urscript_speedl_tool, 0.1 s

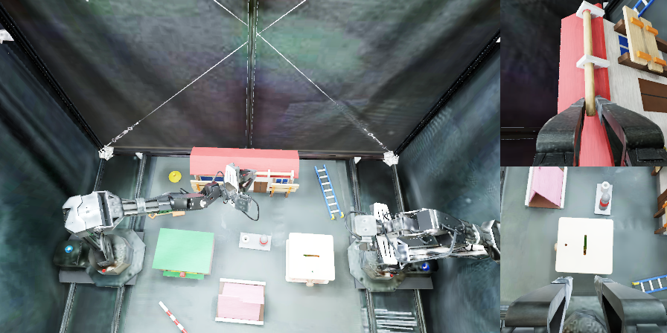R 308 897 207, -46 89 1, 1 0 100, 20. L 32 1029 469, 79 32 53, -2 87 -50, 9. Camera 1238, 2 90 43, 100 -2 0

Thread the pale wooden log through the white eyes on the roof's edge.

speedl(in_tool([0.000, 0.000, 0.000, 0.00, 0.00, 0.00]), a=5) # right
rq_move(173) # right
speedl(in_tool([0.007, 0.000, 0.007, 0.00, 0.00, 0.00]), a=5) # left
rq_move(255) # left
